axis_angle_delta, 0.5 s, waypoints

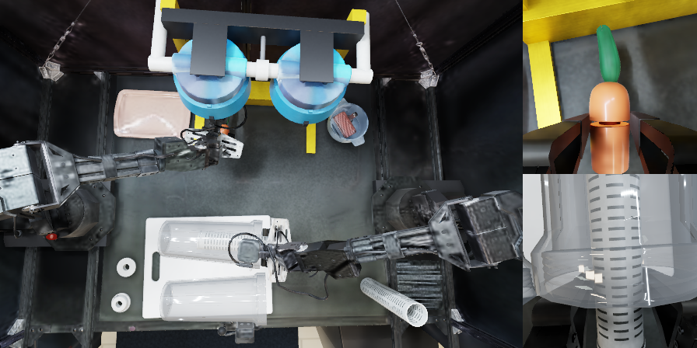R -88 -47 52, 3 34 -94, 100 -7 1, 48. L 220 74 44, 47 -13 -88, -26 -97 0, 36. Camera -7 0 856, 14 -5 -99, -1 -100 5

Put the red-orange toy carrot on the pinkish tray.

right position: -0.1 0.1 0.2; rotation: 0.89 0.46 -0.02 0.4; gripper: 3.0
left position: -0.3 -0.1 0.5; rotation: -0.45 -0.29 -0.85 0.8; gripper: 2.2
